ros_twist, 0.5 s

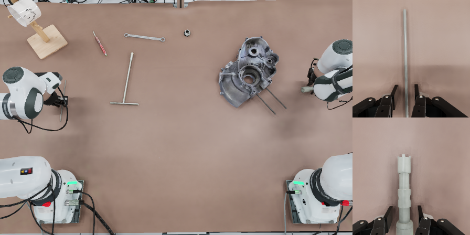R 452 -620 17, 3 -21 -98, -99 -16 0, 44. L 374 587 13, 11 2 -99, 4 -100 -2, 30. Camera -59 15 1046, 33 2 -94, 0 -100 -2

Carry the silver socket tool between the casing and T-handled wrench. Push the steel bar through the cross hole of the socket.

right_twist: {linear: {x: 0.001, y: 0.000, z: -0.001}, angular: {x: 0.00, y: 0.00, z: -0.02}}
right_gripper: {position: 0.004}
left_twist: {linear: {x: 0.001, y: 0.001, z: 0.002}, angular: {x: 0.00, y: 0.00, z: 0.00}}
left_gripper: {position: 0.027}
